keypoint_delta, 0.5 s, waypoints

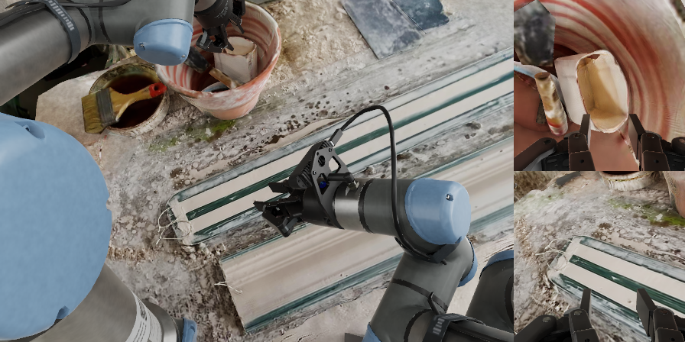R -16 623 200, -70 66 29, 54 22 81, 42. L -86 606 553, 20 94 27, 55 -33 76, 37. Camera 767, -5 93 37, 100 6 0

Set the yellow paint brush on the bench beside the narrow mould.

R500500500497499496502501504 L496463497530481539474517462
